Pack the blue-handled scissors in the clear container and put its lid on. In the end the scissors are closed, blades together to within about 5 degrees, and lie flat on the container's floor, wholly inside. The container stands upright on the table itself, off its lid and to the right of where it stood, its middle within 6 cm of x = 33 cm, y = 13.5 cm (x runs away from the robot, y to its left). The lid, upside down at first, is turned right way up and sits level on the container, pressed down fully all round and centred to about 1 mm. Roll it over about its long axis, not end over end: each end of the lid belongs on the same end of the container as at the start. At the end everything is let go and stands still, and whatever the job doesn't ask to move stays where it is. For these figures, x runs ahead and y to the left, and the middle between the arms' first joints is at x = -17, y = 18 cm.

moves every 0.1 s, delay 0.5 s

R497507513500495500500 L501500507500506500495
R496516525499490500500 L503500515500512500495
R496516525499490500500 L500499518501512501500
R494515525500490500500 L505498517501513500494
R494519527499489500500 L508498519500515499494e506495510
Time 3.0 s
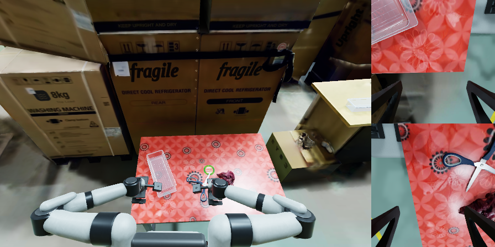C547 R535752356501600501501499600089e589666302 L442751358498600502501502400089e388664303

R495518524498490500500 L506498518500513500500e507495510
R494517523498490500500e489511517 L506498517500513500494
R493518526499489500500e488513519 L509500516500515499494
R495515526500490500500 L506500517501513500500
R493515525499490500500 L506498518501513500494
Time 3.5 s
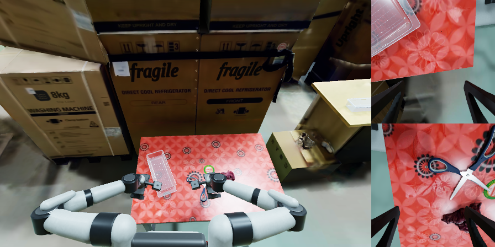C547 R533758368500600502484498599089e586671308 L441752364498600501483501401080e389664304

R494519527499489500500 L508499518500515500494
R494519522499490500500 L506499518500513500500
R496510509498495500500 L507499519500515500494
R498504500 L508500522500518500494
R501502499 L508501525500519500491
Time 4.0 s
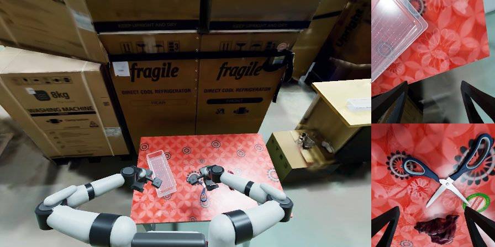C547 R530766382500600502466498594089e581677317 L442751371499600501462501407072e391663307

R502503498 L509501524500519499494
R502503498 L510502523500519499491
R502503498 L509502523499519500494
R501502498 L509502513499512500500
L509501512500511500494
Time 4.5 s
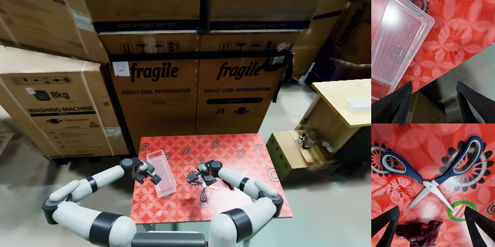C547 R528770390499600501456499590089e577682322 L443750381499600501439500421060e393665313

L508501513500513500494
L507501516500512500500
L507501508500508499500
L507502507500506499494
L506501508500507500494
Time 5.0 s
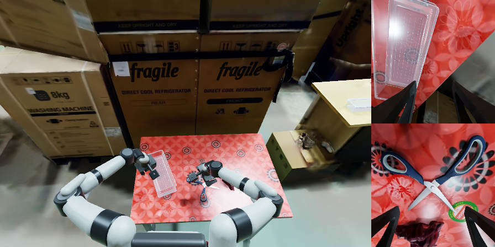C547 R528771389500600500456500590089e577682322 L445750391499600501420500440048e397670320

L507501509500507500500
L508501506500506500500
L506501506500505500500
L505501506500505500500
L505501506500505500500
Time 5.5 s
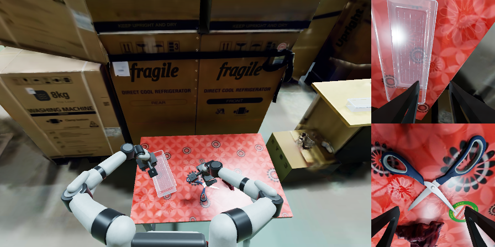C547 R528771389500600500456500590089e577682322 L445750396500600500412500452039e400673324

L506501505500505500500
L505502503500504500500
L505501501
L504501501
L505501501
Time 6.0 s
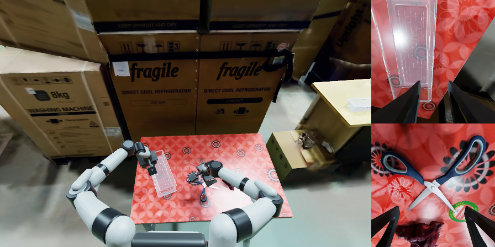C547 R528771389500600500456500590089e577682322 L446750399500600500409500459038e403674327

L505501501
L503501500
hold
hold
hold
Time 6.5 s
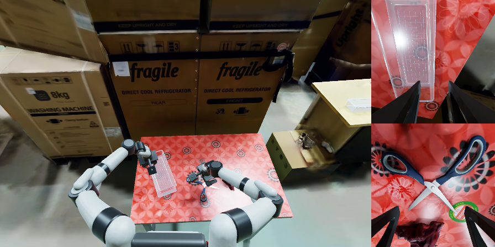C547 R528771389500600500456500590089e577682322 L446750400499600500407500462038e404675328

hold
R500512500 L499515502
R500525500 L498530504
R499529499 L499536501
R497526500 L502534499
R497522502 L503528502500499498500
R498520502 L503525502
R498513502502499501500 L503517500
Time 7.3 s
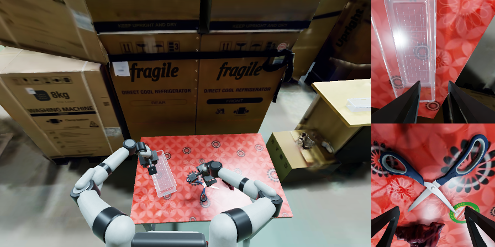C547 R529774389500600499457501590089e576684322 L446754401498600501407499463038e405677329

R498505502 L503513500
R499500503 L502511502
R499499503 L502512501
R499499503 L503510499
R500500502 L503507500
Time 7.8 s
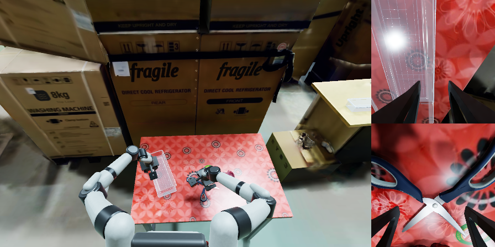C547 R528786388500600499457501590089e574691323 L446769401499600500407499462038e408686331

L502506501
L501505501
L502505500
L502505501
L502505501
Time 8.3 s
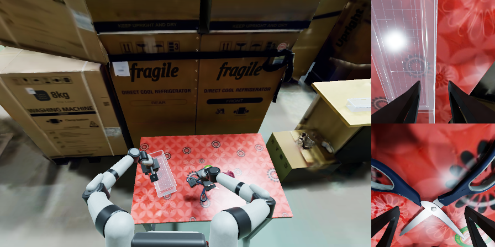C547 R528786389500600500456500590089e574692323 L446774401499600500407499463038e410689332

L502503500
L502501500
hold
hold
hold
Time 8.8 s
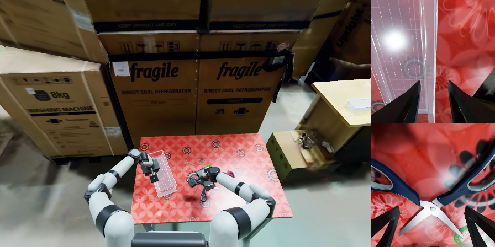C547 R528786389500600500456499590089e574692323 L446777402499600500407499462038e410690332

hold
hold
hold
R500502500
R500504500
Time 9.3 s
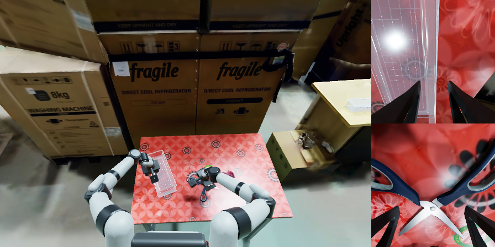C547 R528786389500600500456499590089e573692323 L446778402499600500407499463038e411691332

R499504500
R498504499
R498505499
R499505499
R498505499
R498504500
R498504500
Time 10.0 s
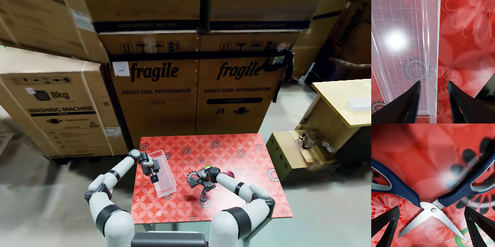C547 R528788389500600500456500590089e573692323 L446778402500600500407500463038e411691332

R500500500
hold
hold
hold
R499500500
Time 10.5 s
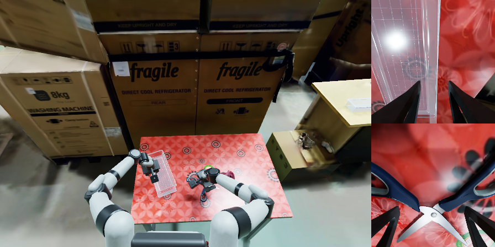C547 R528789389500600500456500590089e573693324 L446778402500600500407500463038e411691332

R497499499
R498499499500500500460 L499500500500500500462
R500500500499500500460 L499500500500500500462
R500500500499501500460 L500500500500500500478
R498500499499500500460 L499500500500500500492
R499500499500500500461 L499500500500500500492
R499500499500500500476 L499500500500500500492
R501500499499501499484
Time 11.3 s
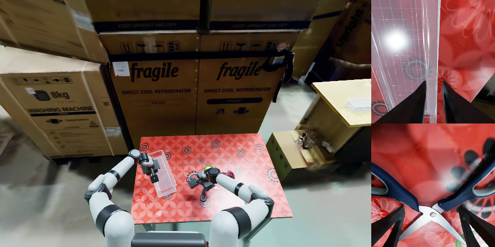C547 R528789389500600501456499590065e573693324 L446778402500600500407500463015e411691332

R501500500500501499484
R499499500500500500484
hold
hold
hold
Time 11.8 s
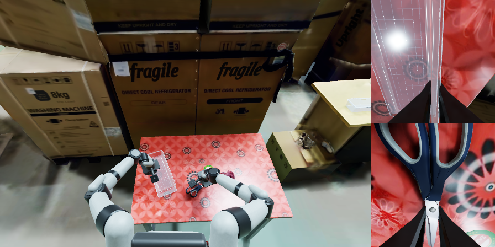C547 R528789389499600501456499590017e573693324 L447778402500600500407500463009e411691332

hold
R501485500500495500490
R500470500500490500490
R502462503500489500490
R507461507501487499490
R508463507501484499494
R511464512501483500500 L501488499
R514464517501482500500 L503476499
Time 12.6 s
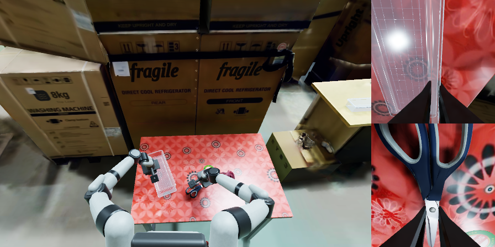C547 R527787388499600499452500588017e573692323 L447777402500600500407500463009e411691332

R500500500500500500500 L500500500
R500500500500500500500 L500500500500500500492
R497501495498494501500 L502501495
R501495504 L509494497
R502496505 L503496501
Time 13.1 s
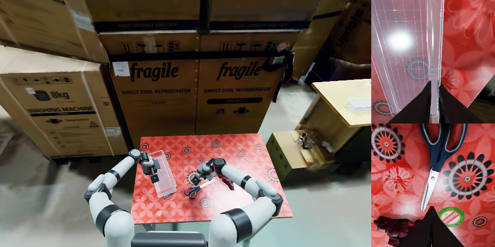C547 R528769391498600500429499570000e576681323 L448776401501600500407501464008e411691332

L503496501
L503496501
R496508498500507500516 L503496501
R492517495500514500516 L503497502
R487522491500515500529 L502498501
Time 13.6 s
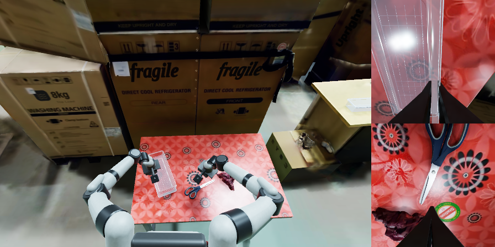C547 R529767392498600500426499567000e576680323 L448776400501600499407501464008e410690331

R484526487500514501519
R486522492501513501524
R490519494500510501516
R491517495500507502509
R494511497500504501500
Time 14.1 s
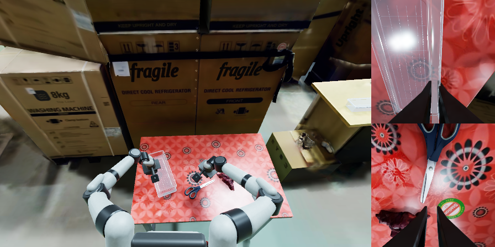C547 R530770392501600501436500577017e576681323 L448775400501600499407501464008e410689332

R496510497
R498509499
R498511499
R499510499
R498508499
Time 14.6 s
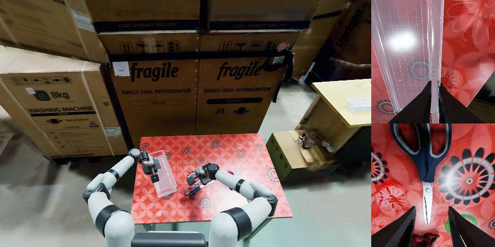C547 R525779389501600501452499588044e574688324 L448775400501600499407501464008e410689332

R498507500
R498507500
R498507500
R498506500
R498504500
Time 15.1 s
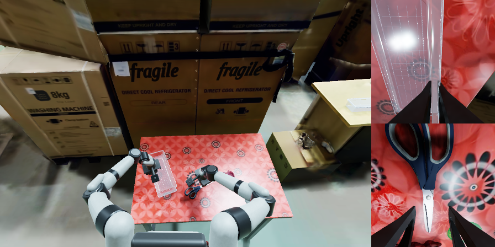C547 R524782389501600500453500588045e573690324 L448775400501600499407501464008e410689332

R498502500
R498502500
R499502500
hold
hold
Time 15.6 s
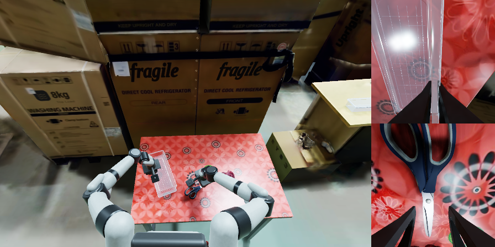C547 R524784389501600500453500588045e572691325 L448775400501600499407501464008e410689332

hold
hold
R500502499
R500504499
R501505499
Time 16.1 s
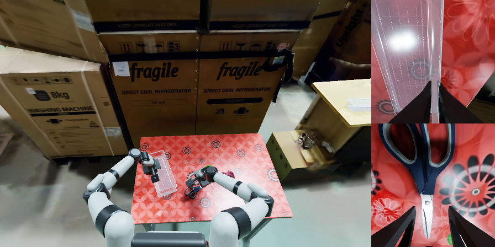C547 R524785389500600501453499588045e572691324 L448775400501600499407501464008e410689332

R501505498
R500505498
R499504499
R500505499500499501500
R500505498
R501504498
R502503500
R502505500
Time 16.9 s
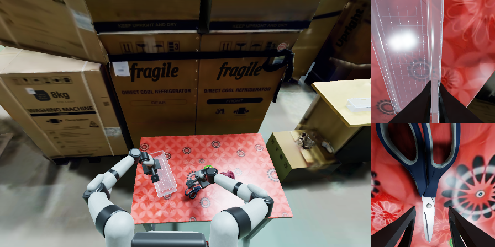C547 R525787388500600501453499588045e572692324 L448775400501600499407501464008e410689332

R501505499
R500504498
R500500500
hold
R500499500
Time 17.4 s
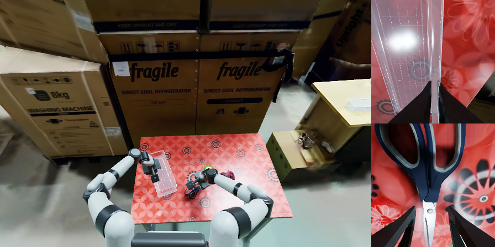C547 R525789388499600501452499588045e572693324 L448775400501600499407501464008e410689332

R500498499
R500498499
R501498499
R502498498
R504498496499501499500
R503498498499501499460
R503499499499501499460
R502499500499501500469
R501499500499501500484
R500499500500501500484
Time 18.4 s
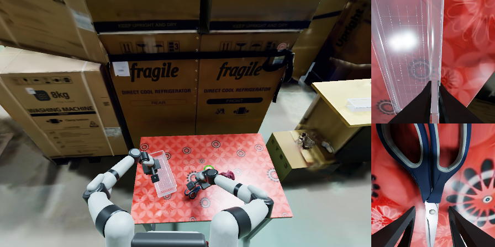C547 R525789387499600501451499587045e573693324 L448775400501600499407501464008e410689332

R500499500500500500484
R501499500
hold
hold
hold
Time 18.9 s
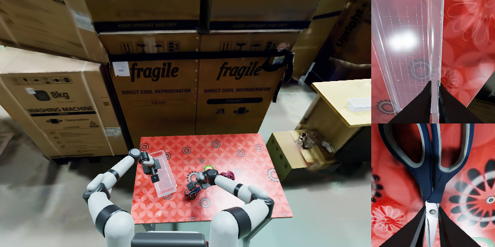C547 R525789386500600500452499588017e573692323 L448775400501600499407501464008e410689332

R501484500500496500490
R501469500500491500490
R501464502500490499490
R504466506501488499490
R506467506500485499490
R512467512500483499490 L506491500500501500492
R515467518501483500490 L513482499500502500492
R517475518500486499490 L526484500501505500492
R517482515500489498490 L532493501501506500492
R513485514500489499490 L536502497500506501492
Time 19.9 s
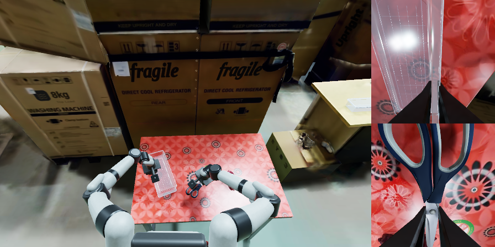C547 R525776386500600500437500578017e576684323 L448775400501600499407501464008e410689332

R505489510500492500490 L532502497500505500492
R504491510501492499490 L531500499501505500492
R505493510500490499490 L532500500501505500492
R506491513500489499490 L542501498500507500492
R504493510501493499490 L531501499500505500492
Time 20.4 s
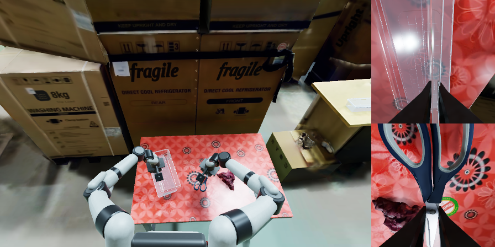C547 R532763393499600499419500558017e576678323 L457770400501600499405500469008e412688333

R500497504501497499490 L528501499501505500492
L530502500501505501492
L539502498500507501492
L532500498500505500492
L525504498500505500492
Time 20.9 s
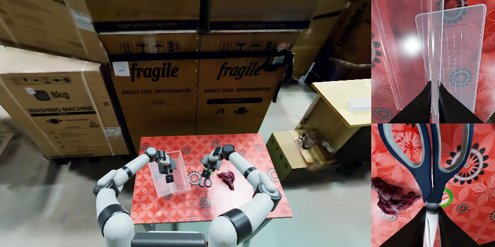C547 R536759398499600499411500545017e574677326 L474770398501600499403501478008e419690337

L520508499500504501492
L522507498500504500492
L521505497500504499492
L511509497
L505512498
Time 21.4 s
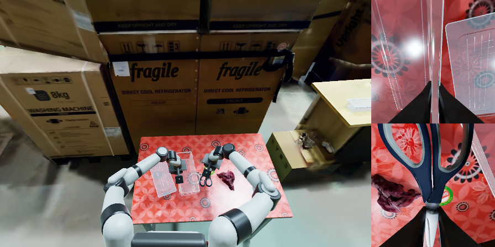C547 R536758399500600500410500544017e574677326 L487770398501600500401501485008e427692340

L504512498
L506510497
L506508497
L506507498
L505507498
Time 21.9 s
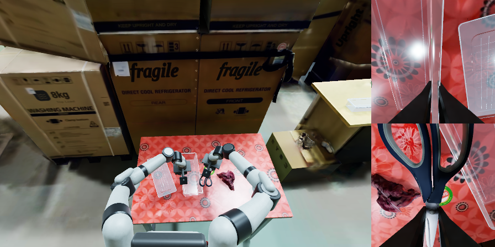C547 R536758399500600500410500544017e573677326 L493773398499600501401499489008e433694341

L506507498
L504509498
L503508498
L503506497
L503505497
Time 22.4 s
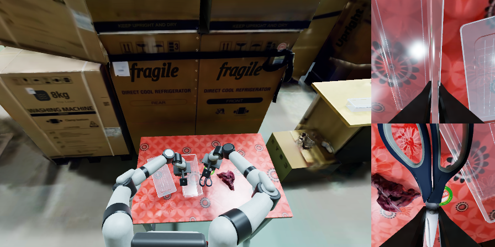C547 R536758399500600500410500544017e573677326 L493776398499600501401499489008e434695341

L503505497
L503505497
L503505497
L502504498
L500504498
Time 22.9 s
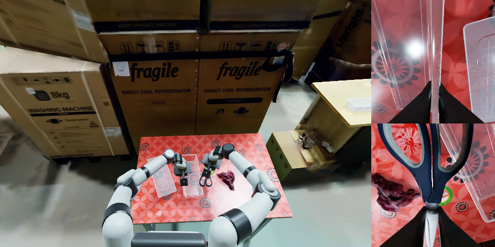C547 R536758399500600500410500544017e573677326 L494777398499600501401499490008e435696341

L499503498
L499503498
L499503498
L499503498499500500522
L499503498499500500522
L499502498499500500517
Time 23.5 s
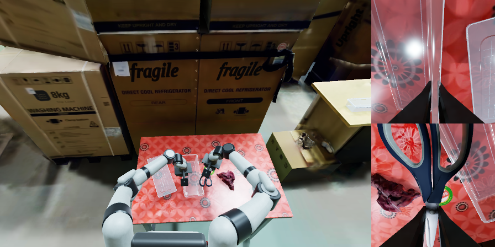C547 R536758399500600500410500544017e573677326 L495777398500600501401500490008e436696341

L501498501
L501497502
L501497501
hold
L500484501
L499469501
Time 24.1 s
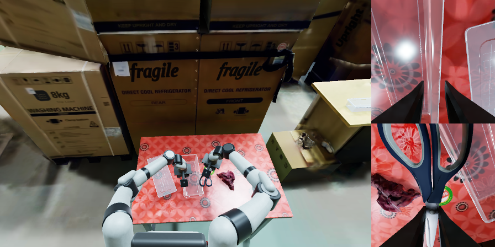C547 R536758399500600500410500544017e573677326 L494779397500600500401500489028e436697341

L498472503
L476483505501496502500
L463487501500494503500
R489502501500494500490 L453492501500493503500
R478504502500489500490 L452495503500492502500
R472504502499488501490 L453501501499492502500
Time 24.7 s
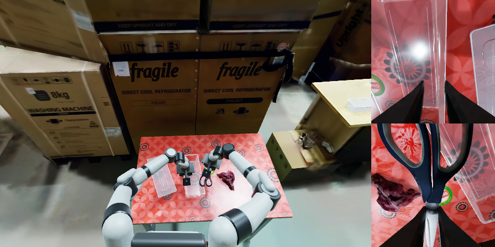C547 R536758399500600500410500544017e573677327 L499770396503600500400503493028e434694341

R474505502499488500490 L454501500499492502500
R476506502499488500490 L455499500500492501500
R475507501499488500490 L455498500500493501500
R474506502499488500490 L454499500500492501495
R474507501499488501490 L456499499500493501495
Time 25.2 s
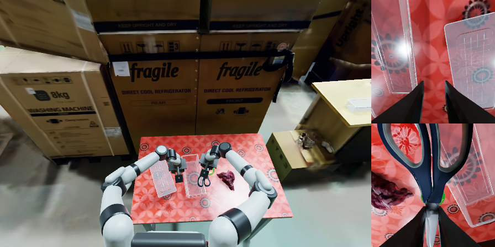C547 R530758400500600501406500534017e570679329 L485765397501600500401501485028e424689339

R475507500499489501490 L458499499499493501500
R484506499499493501490 L470499499499495501500
R486505499499495501490 L475498499500496500500
R487505500499495501490 L477497499500496500500
R486506499499495502490 L474498499500496501500
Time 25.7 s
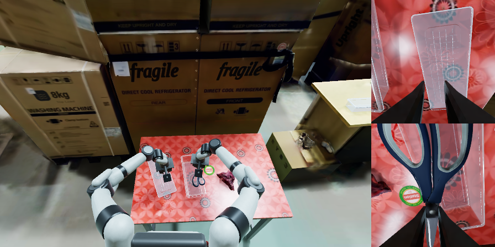C547 R518759402501600501401501512017e561682335 L467765397501600500403501475025e414686334

R487505498499495502490 L478498500500497501500
R491505498499496502490 L482498500500497500500
R492504498499498502490 L484497500500497500500
R493504498499499501490 L484497500
R495505498499498501490 L486497501
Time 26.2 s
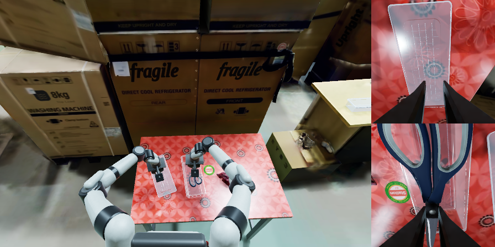C547 R510760403502600501400502499017e555684339 L456765397500600499405500468024e408683331

R496504498 L487497501500497500500
R495504498499499502490 L486497502501497500500
R495504498499499501490 L485497502501497500500
R496504498 L486497502500497501500
R497504498 L489497501
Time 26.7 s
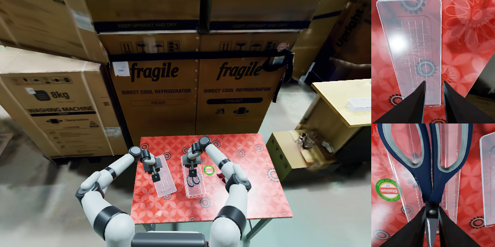C547 R507761403501600501400501494017e551685340 L451765397500600499406499467024e407682330

R499504498 L490497501
R500504498 L491497501
R500503498 L491498501
R500503498 L491498501
R500503498 L491498501
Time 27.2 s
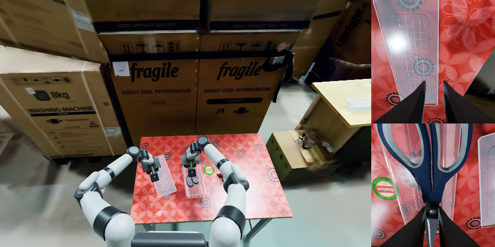C547 R505761403501600501400501491017e550686341 L449764397500600499406500465024e406682329

R499502499 L492498501
L494499501
L497499500
hold
hold
hold
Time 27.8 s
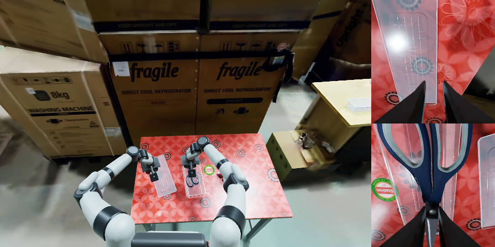C547 R505762403501600500400501491017e550686341 L448764397500600499407500464024e405682329

hold
R503512502500497501490 L500515500
R506524505500495501490 L499530499501500500500
R506526501498497500490 L501533499
R499529497 L508534496
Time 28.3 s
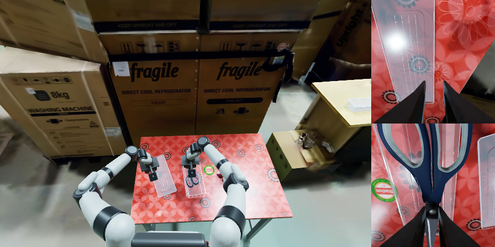C547 R505762403501600500400501491017e549687341 L447764397500600499407499464024e405682329

R496529499 L512532499501502498500
R496523498 L514524500501502497500
R498521496 L513519499
R499518499 L512516502
R498517500 L512516501
R498516498e491501501 L513515499
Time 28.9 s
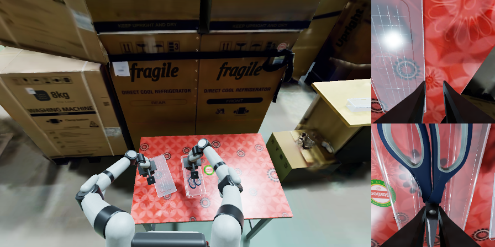C547 R508771405500600500401500487017e545692341 L442774397497600500408498462024e405686328

R497510498e494497501 L513510499
R498506501 L513505500
R500503504 L512503501
R498504503 L512503501
R500505502 L512503501
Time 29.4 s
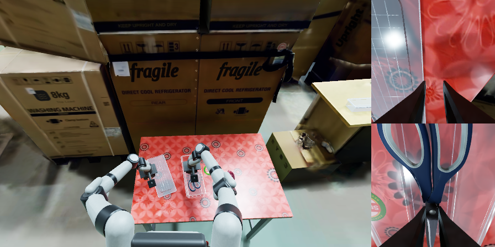C547 R507782405500600500401499487017e540698341 L442783397498600501407498462024e408691329

R499506501 L509502500
R499506500 L504501500
R498505500
R499504500e497495501
R499502500e498494501
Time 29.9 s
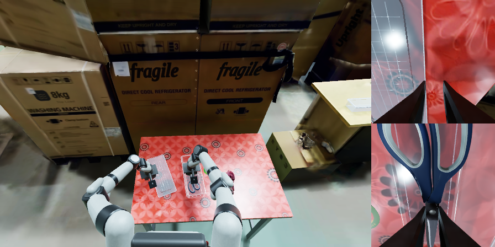C547 R507786405500600499401500486017e537699342 L444785397499600501407499463024e409692330

R500499502
R500500500500500500490
R500500500
hold
hold
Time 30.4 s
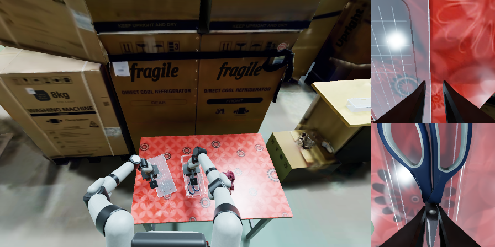C547 R506789404498600498401498487017e535699342 L445785397500600501407500463024e409693330

hold
hold
hold
L500502500
L500505500
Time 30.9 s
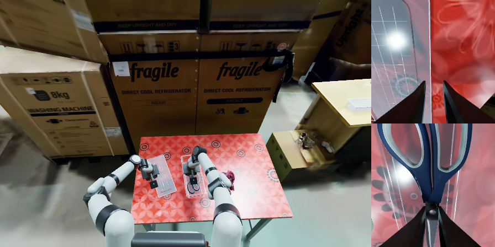C547 R506788405498600499401498487017e535699342 L445785397500600501407500464024e409693330

L501506499
L502506499
L502506500
L501505500
L501506499
L501506500
L501506500
